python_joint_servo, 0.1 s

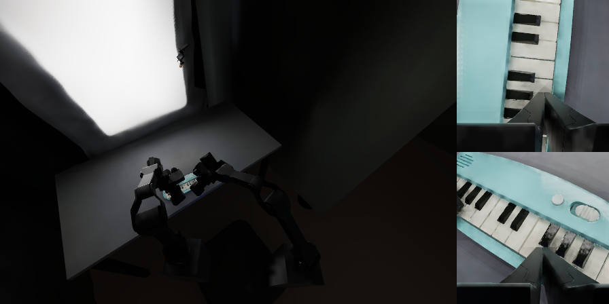R joints 50 133 100 -18 -19 -5, 335 231 35, 14 66 -74, 89 -41 -20, 0. L joints 25 94 56 -48 20 76, 282 319 36, 21 -28 -94, -78 -63 1, 0. Camera -112 38 863, 62 4 -78, 5 -100 -1
right.servo_j([0.867, 2.321, 1.748, -0.320, -0.332, -0.085])
right.gripper.move(0.000)
left.servo_j([0.444, 1.633, 0.974, -0.836, 0.352, 1.321])
left.gripper.move(0.000)

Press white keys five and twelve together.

right.servo_j([0.869, 2.300, 1.769, -0.357, -0.323, -0.088])
left.servo_j([0.447, 1.616, 1.011, -0.894, 0.354, 1.332])
